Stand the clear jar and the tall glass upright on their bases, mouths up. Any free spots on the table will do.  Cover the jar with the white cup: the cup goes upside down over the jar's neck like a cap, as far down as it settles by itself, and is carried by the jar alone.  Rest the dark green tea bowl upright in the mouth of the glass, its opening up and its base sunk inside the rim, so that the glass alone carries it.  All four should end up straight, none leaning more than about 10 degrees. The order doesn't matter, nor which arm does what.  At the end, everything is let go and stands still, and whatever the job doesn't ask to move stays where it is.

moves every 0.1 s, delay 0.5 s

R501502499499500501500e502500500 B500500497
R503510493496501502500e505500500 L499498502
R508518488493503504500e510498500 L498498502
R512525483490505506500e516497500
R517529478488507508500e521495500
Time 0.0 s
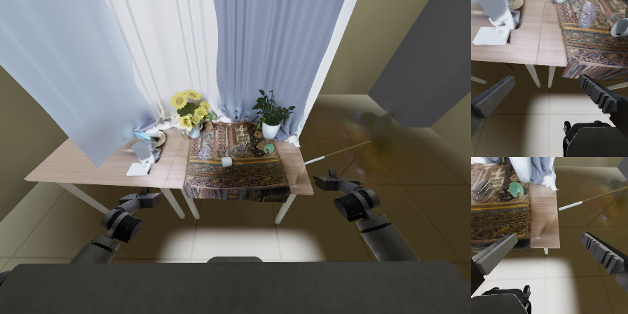C549 R614673364505569573600497496078e617637247 L396693355500570572600498502077e391640237 E500548

R521531472486509509500e525494500
R524532466483510510500e528491500
R527531460481512510500e530489500
R530527456481514510500e531487499
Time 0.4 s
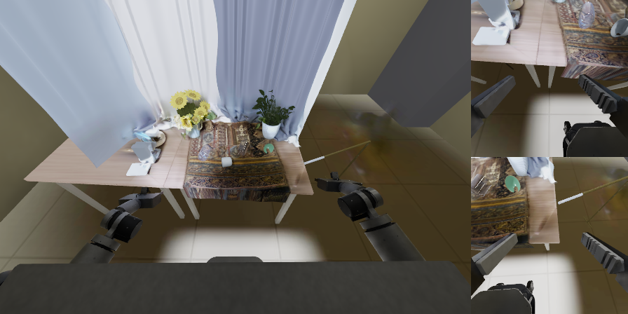C549 R617678361504574568600502492078e620636247 L396693355500570572600498502077e391640237 E500548

R531523452480515510500e532485498
R530517449479517510500e532483498
R529510448480518510500e531481496
R526504448481518510500e530480495
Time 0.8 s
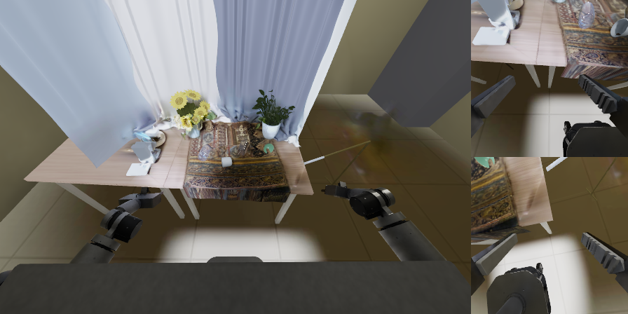C549 R627691349500587549596513476078e632633248 L396693355500570572600498502077e391640237 E500548

R524498449481518509500e528479495
R520493453482517508500e525480495
R516489458484516508500e522480495
R513487463486514507500e519482494
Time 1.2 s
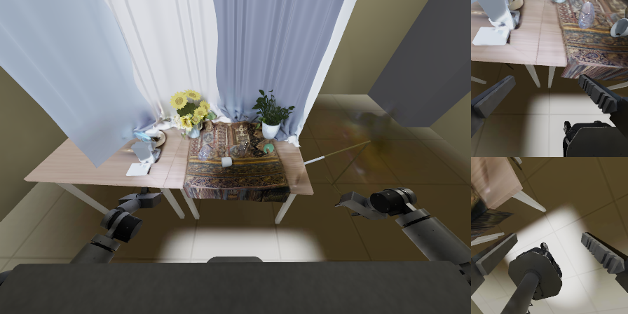C549 R640699328494597522584517448078e646625247 L396693355500570572600498502077e391640237 E500548

R510486469488513505500e515484494
R506488476491510504500e512487495
R504491482493507503500e508491496
R502496488495504502500e504495498
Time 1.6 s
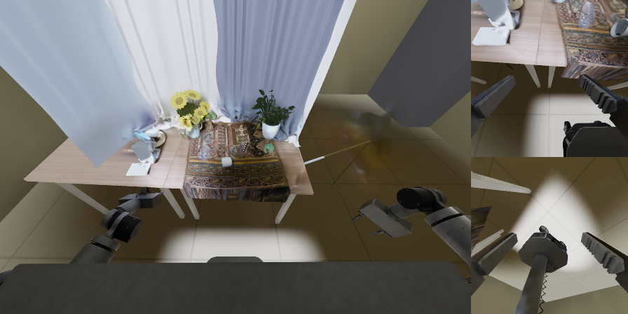C549 R650697308482598499564510424078e658616245 L396693355500570572600498502077e391640237 E500548

R500500494e501499499
R499502496
R499502497
R499502497
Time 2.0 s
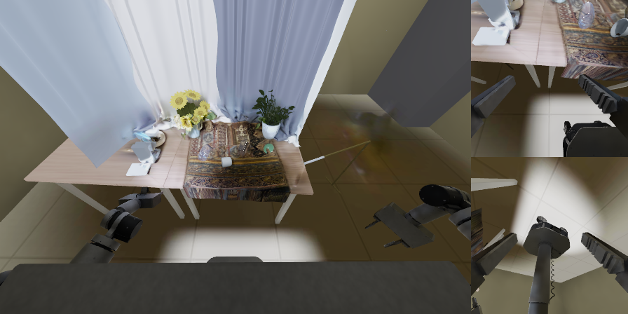C549 R655691297473596488548503412078e664610243 L396693355500570572600498502077e391640237 E500548

R498502497
R499502497
R500502498
hold
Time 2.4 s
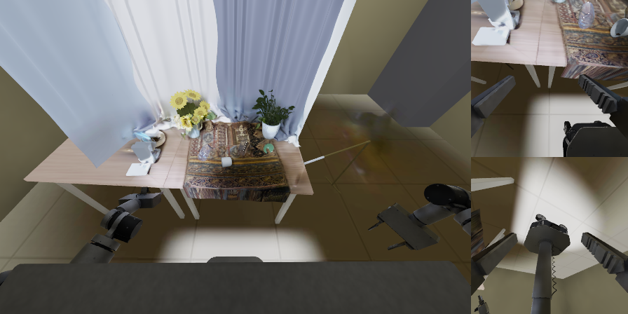C549 R655690295472595486546501411078e665608243 L396693355500570572600498502077e391640237 E500548

hold
B505500505
B510501510
B515501514
B518502515
B519502518
B520502518
B520502519
B520502519
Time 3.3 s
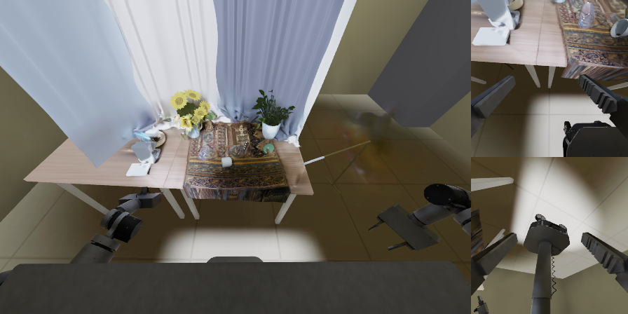C549 R655690296472595486546501411078e665608245 L395693355500570572600498502077e391640237 E500548

B520502518
B520502518
B520503518
B520503518
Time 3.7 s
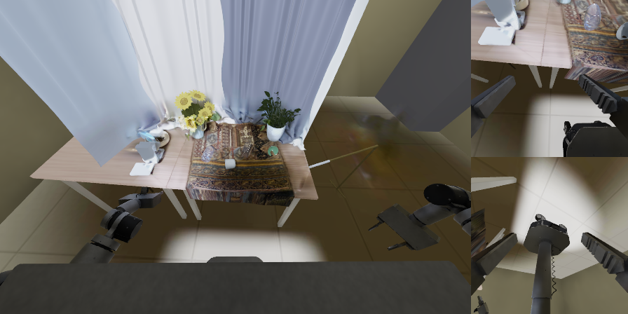C548 R656685298472595486547501412078e666604246 L395689354499570572600498503077e392635236 E500548

B520503519
B520502519
B520502519
B520502519
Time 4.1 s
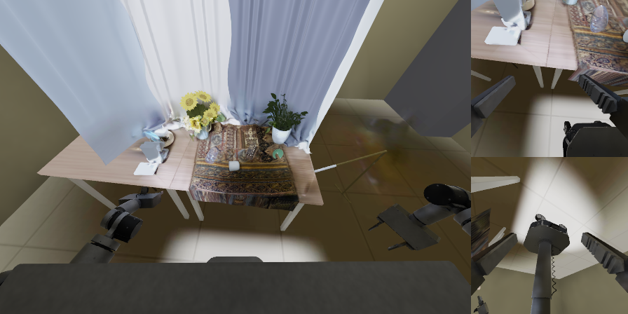C549 R652688295472595486547501411078e663606244 L392691353499570572600498503077e388638235 E500548

B520502518
B520502518
B520502518
B520502518
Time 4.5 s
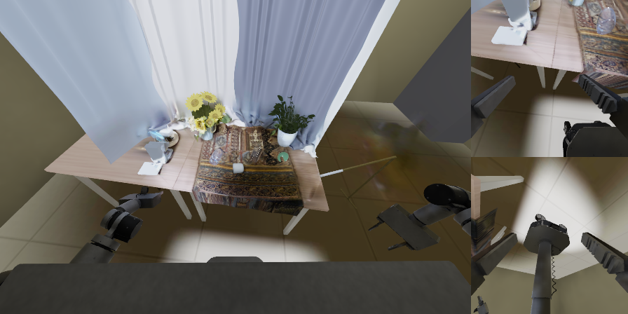C549 R656687301472595485548501412078e666605249 L395690355498570572600498504077e392637237 E500548

B520502519
B519503519
B519503518
B519503518
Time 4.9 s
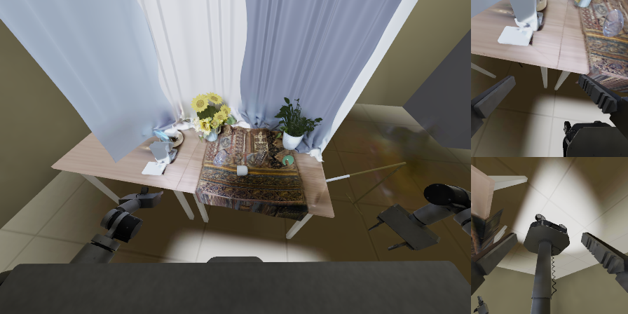C549 R653686296472595486546500411078e664604244 L393689354500570572600498502077e389636237 E500548

B520502518
B520502518
B520502519
B520502519
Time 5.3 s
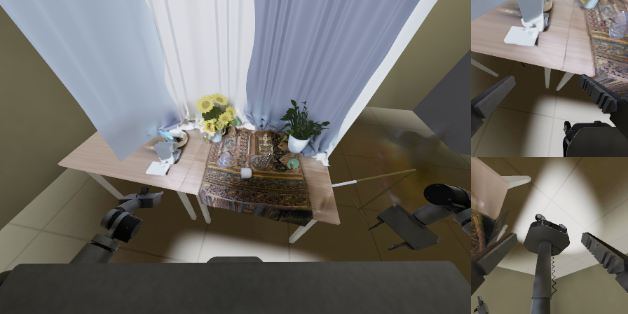C549 R652685299472595485548500412078e663604248 L391689354498570572600498504077e389635236 E500548

B520502519
B520502518
B520502518
B520502518
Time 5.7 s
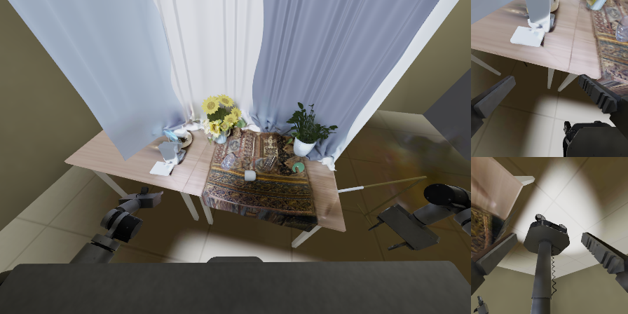C549 R658687299472595485548500412078e668605247 L397690354499570572600498504077e394637236 E500548

B520502518
B520502519
B520502519
B520502519
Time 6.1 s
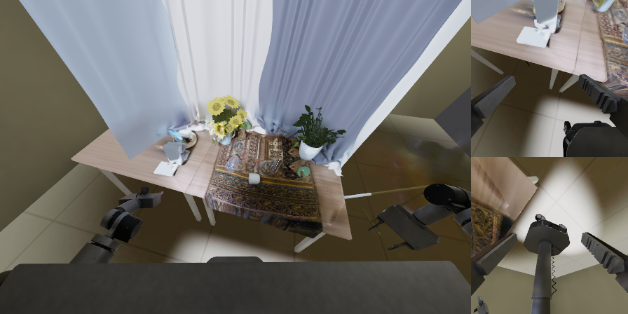C549 R653688301472595486547500412078e663607249 L392692358499570572600498503077e389639240 E500548

B520502519
B520502518
B520502518
B520502518
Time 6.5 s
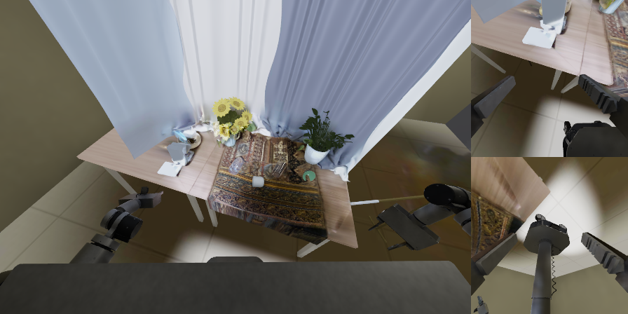C549 R655690298472595486546500411078e665609246 L395694357500570572600498502077e390640239 E500548

B520502518
B520502519
B520502519
B520502519
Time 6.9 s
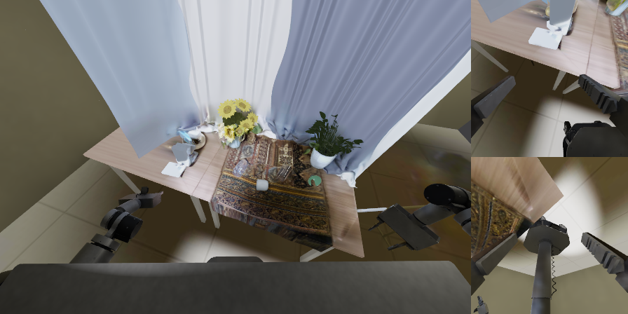C549 R650691296472595486546500411078e660610244 L390695354499570572600498503077e385642236 E500548

B520502519
B520502518
B520502518
B520502518
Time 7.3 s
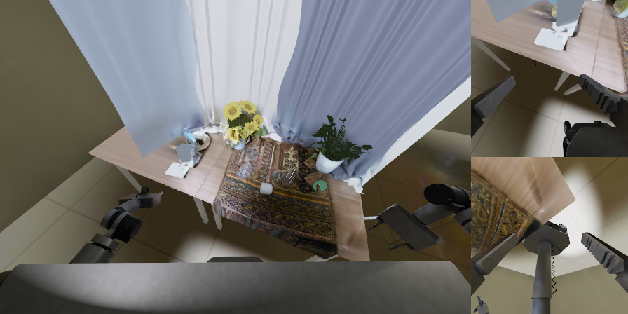C549 R650687294472595486546500411078e661606243 L391691353500570572600498502077e386637235 E500548

B520502518
B520502519
B520502519
B520502519
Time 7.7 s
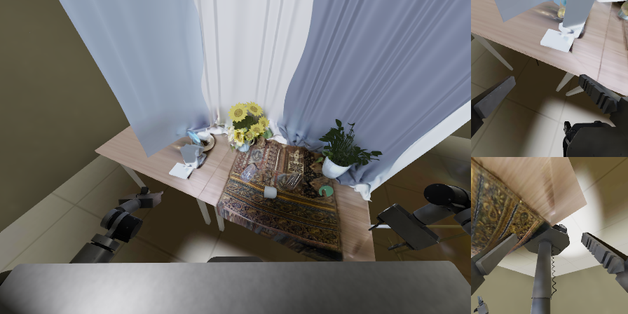C548 R648686298472595486546500411078e658605247 L388690357500570572600498502077e384637239 E500548

B520501518
B520501518
B520501518
B520502519
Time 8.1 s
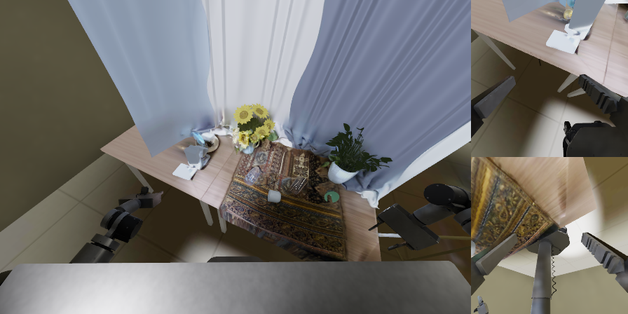C549 R654691298472595485548500412078e665609247 L393694351498570572600498504077e391641233 E500548

B520502519
B520502519
B520502518
B520502518
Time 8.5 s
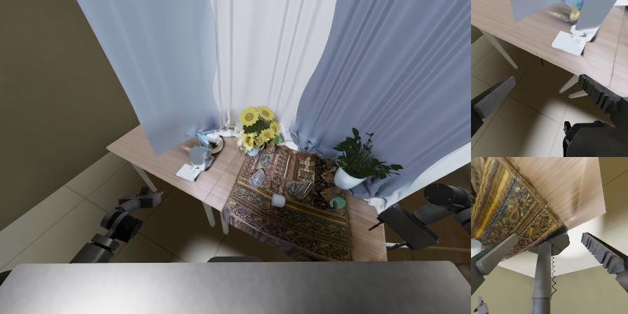C549 R653688298472595486547500412078e664606247 L393691355499570572600498503077e389638237 E500548

B520502518
B520502518
B520501519
B520501519
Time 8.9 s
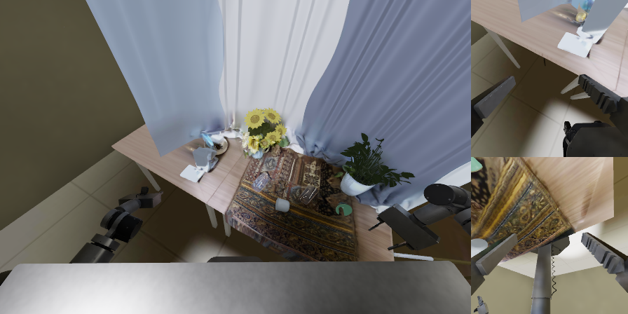C549 R648688301472595486547500412078e659607250 L388692357499570572600498503077e384638239 E500548

B520501519
B520502518
B520502518
B520502518
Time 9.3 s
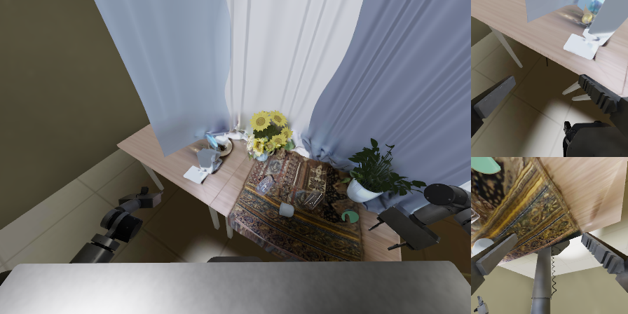C549 R656685296472595486547500412078e666604244 L396689353499570572600498503077e392635235 E500548

B520502518
B520501519
B520501519
B520501519
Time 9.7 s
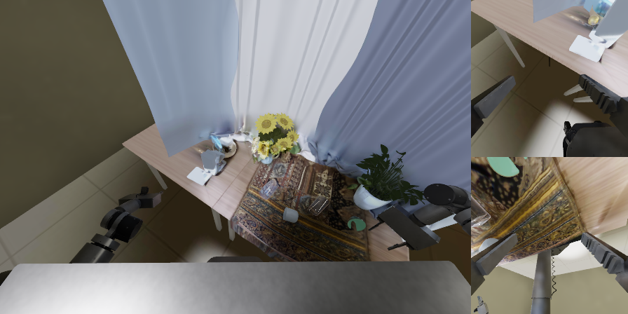C548 R653688298472595486547500412078e663607246 L392692353499570572600498503077e389638235 E500548

B520502519
B520502518
B521502518
B521501518
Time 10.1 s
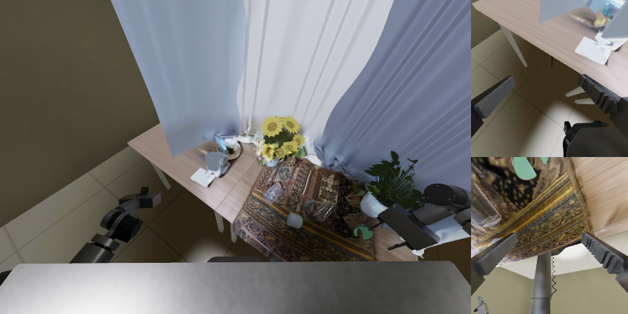C549 R656685297472595485547500412078e666604246 L395689353499570572600498504077e392635235 E500548

B521501518
B520501519
B520501519
B520502519
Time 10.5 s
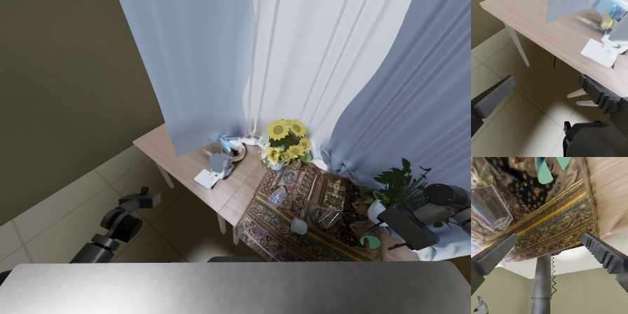C549 R653689300472595486547500412078e663608248 L392693357499570572600498503077e389639239 E500548

B520502518
B520502518
B520501519
B520501518
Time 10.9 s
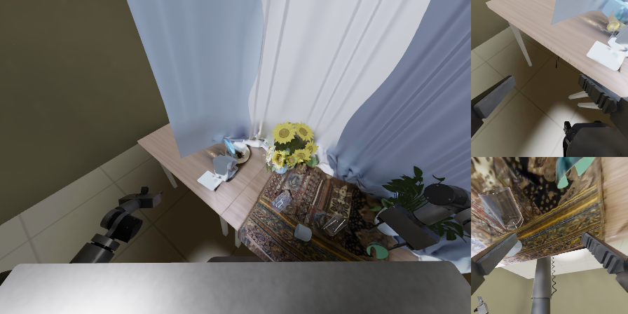C549 R653687301472595485547500412078e664605249 L392690356499570572600498504077e390637238 E500548

B520501518
B520501518
B520501519
B520501519
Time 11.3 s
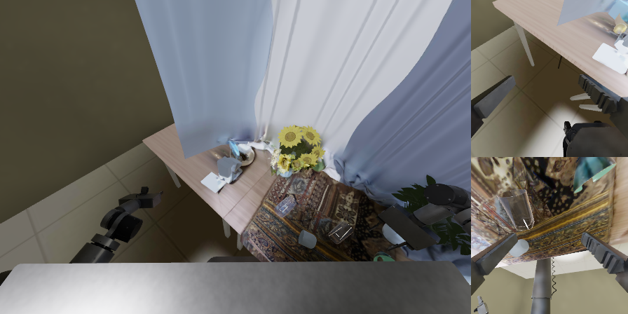C549 R653687296472595486547500412078e663606245 L392691353499570572600498503077e389638235 E500548

B520502519
B515501514
B510501509
B506500505
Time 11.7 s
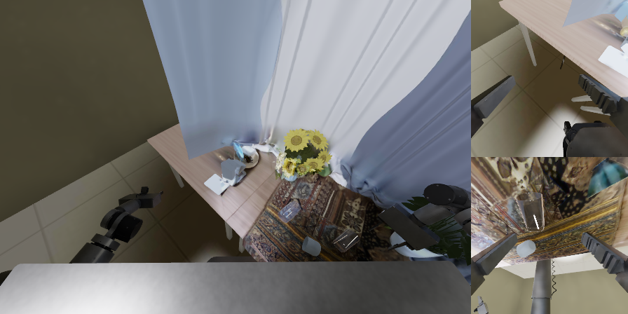C549 R654690297472595485548500412078e665608246 L393693350498570572600498505077e391640232 E500548

hold
hold
hold
hold
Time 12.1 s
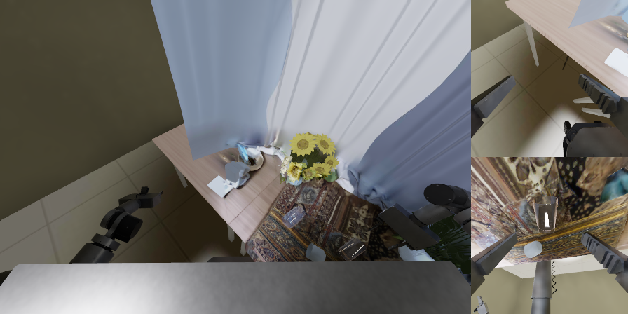C548 R653683305472595486547500412078e664601253 L393686362499570572600498503077e390633244 E500548

R500507500e500507499 L500508500e500507500
R500514500e500514499 L500515500e500514500
R499518500e500518499 L500518500e500518500
R499518500e500518499 L500517500e501518500
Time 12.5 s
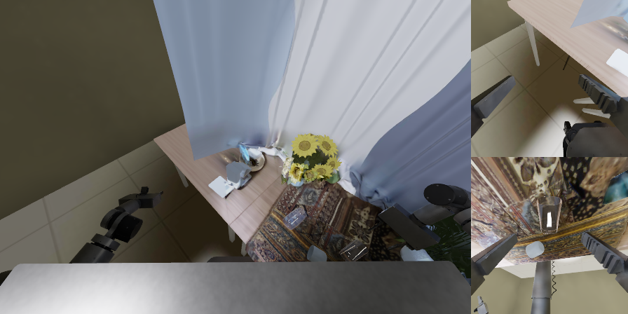C549 R653686299472595486547500412078e663606247 L392690355499570572600498503077e389637237 E500548

R500518500e500518499 L500517500e500518499
R500511500e500511499 L500512500e500512500
R500506500e500505499 L500506500e500506500
R500503500e500503499 L500503500e500503500
R500503500e501504499 L500503500e500504500
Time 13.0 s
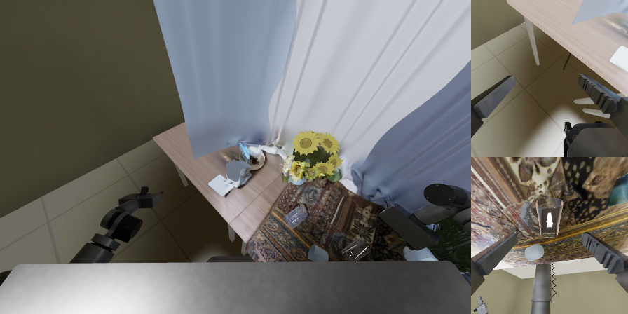C549 R653690297472595486547501412078e664608246 L393693355499570572600498503077e389639237 E500548

R500503501e501504499 L500503500e500505500
R500503501e502504499 L500502500e500506500
R500504500e501504499 L500503500e500505500
R500502500e501503498 L500503499e500503500
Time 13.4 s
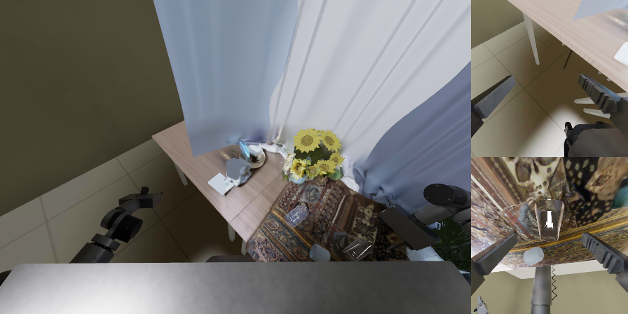C548 R653688300472595485547500412078e664606248 L393691356499570572600498503077e390638238 E500548

R500503500e501503498 L500503500e500504500
R500503500e501504498 L500503500e500505500
R500503500e502504498 L500503500e499506500
R499504500e501504499 L500504500e500505500
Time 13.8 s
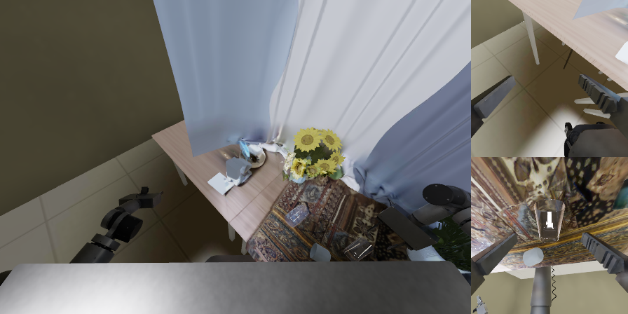C548 R653688300472595485548500412078e664606249 L393691356499570572600498504077e390638238 E500548

R500502500e501503498 L500503500e500504500
R500503500e501504499 L500503500e500505500
R500503500e501504499 L500503500e500506500
R500503500e500504499 L500504500e500504500
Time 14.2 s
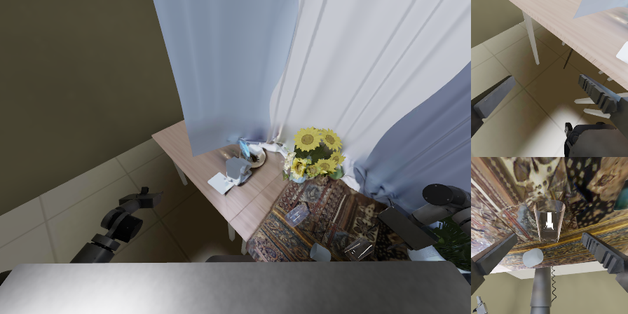C548 R653688300472595485548500412078e664607249 L393691356499570572600498504077e390638238 E500548

R500503500e500503499 L500502500e500503500
R500503500e501503499 L500502500e500504500
Re501503499 Le500504500
Re502502499 Le500504500
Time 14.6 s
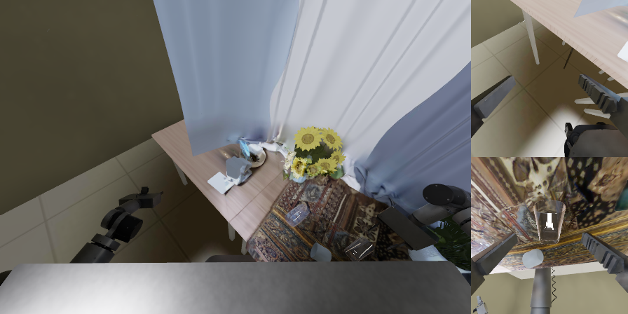C549 R654685297472595486547500412078e665604246 L395689356500570572600498503077e391635238 E500548

Re502502499 Le499504500
Re502502499 Le499504500
Re502502499 Le500504500
hold
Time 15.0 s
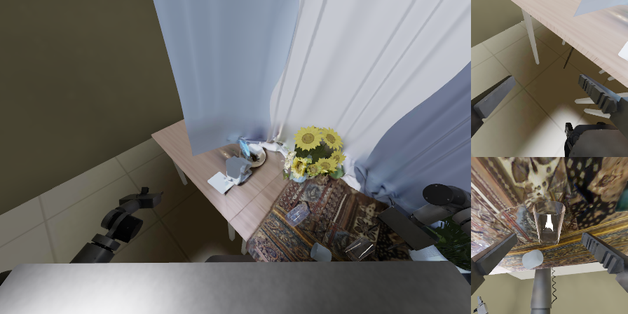C549 R655685297472595486546500411078e664604246 L395689356500570572600498502077e391635238 E500548

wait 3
R496510499
R492519497
R489525494500501500500
R488529493
R489529494
R490527495
R491524496
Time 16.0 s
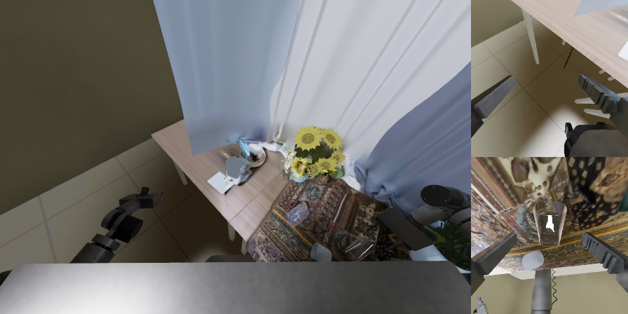C549 R654688297472595486546501411078e664605246 L395689356500570572600498503077e391635238 E500548

R492522496
R494517497
R496514498
R498508500
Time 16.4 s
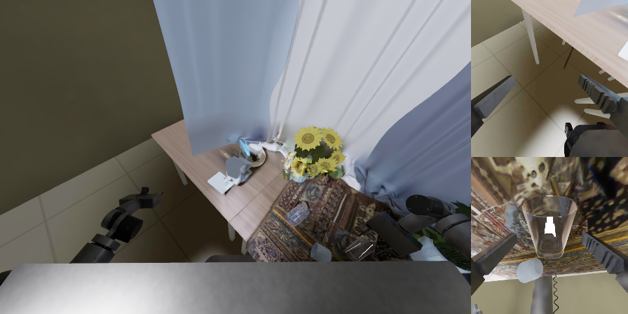C549 R649700295472595486545501411078e660610245 L395689356500570572600498503077e391635238 E500548

R499502500
hold
hold
hold
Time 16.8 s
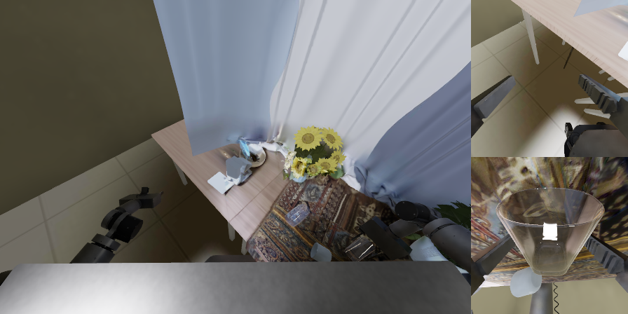C549 R646708293472595486545500411078e657613245 L395689356500570572600498503077e391635238 E500548

hold
R500500501500501500460
R500500501500501500460
R500501500500500500460
R500501500500500500460
R500500500500500500460
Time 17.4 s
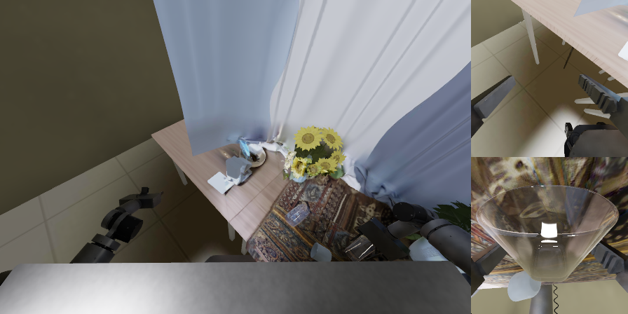C549 R646710293472595486546500411078e656613246 L395689356500570572600498503077e391635238 E500548

R500488500
R500476500
R502469503504499497490
R502465507509498495490
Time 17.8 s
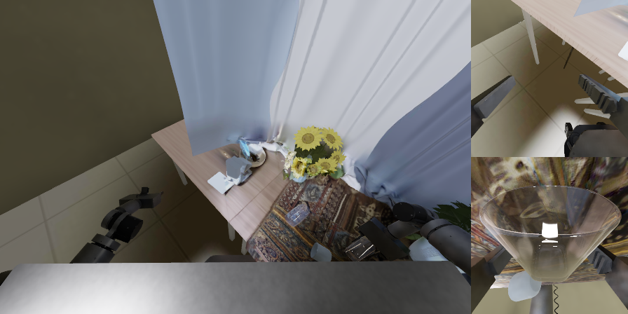C549 R646710293472595486545500411064e656613245 L395689356500570572600498503077e391635238 E500548

R502474515517494488490
R504484521523492482490
R504491522524491480490
R503495521524491479490
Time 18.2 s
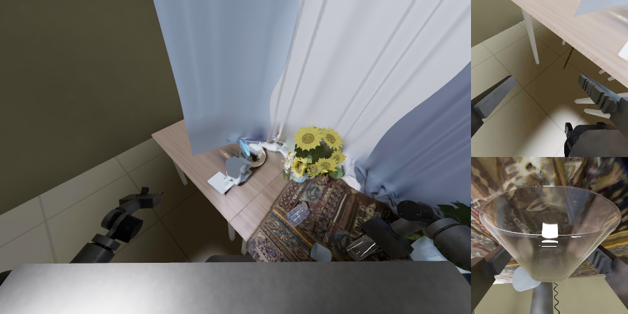C549 R645703294472595488546502411064e658611242 L395689356500570572600498503077e391635238 E500548

R505497520522492478490
R504497519519493478490
R503496520518494478490
R502495521518494478490
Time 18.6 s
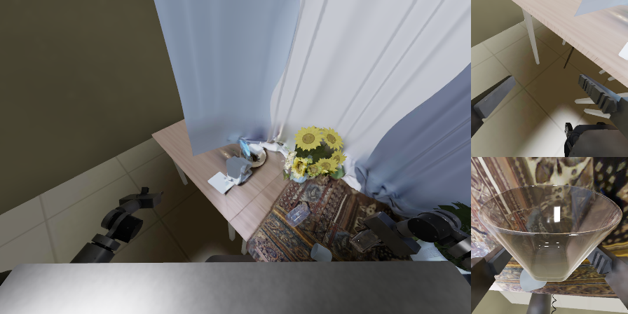C549 R647692301493599513554515417064e662607229 L395689356500570572600498503077e391635238 E500548

R502495521517494478490
R501496520516495478490
R502497521516496476490
R500499520516497476490
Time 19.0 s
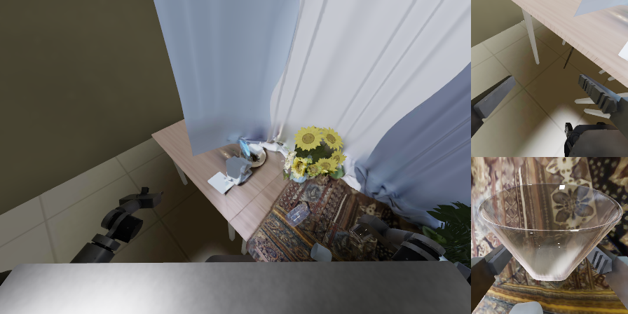C549 R649690311521587545569519430064e655612218 L395689356500570572600498503077e391635238 E500548

R499511515511498482490
R499521511507498487490
R499522505503499494490
R499520502
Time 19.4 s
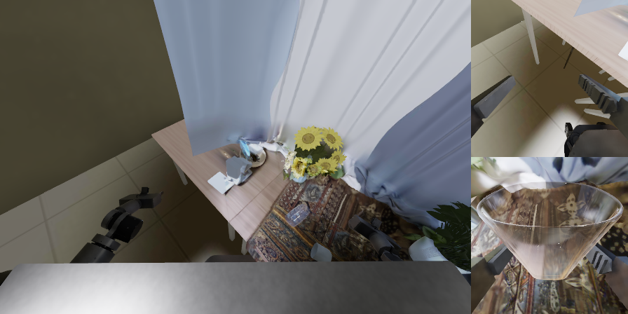C549 R651689319543562566578511439064e642620214 L395689356500570572600498502077e391635238 E500548

R500511501
hold
hold
hold
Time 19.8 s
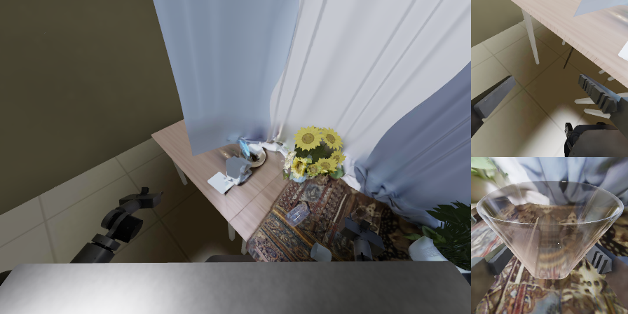C549 R651695324553540575581501441064e633627221 L395689356500570572600498503077e391635238 E500548

R500504500
R500509500499499499490
R500509500
R500507500
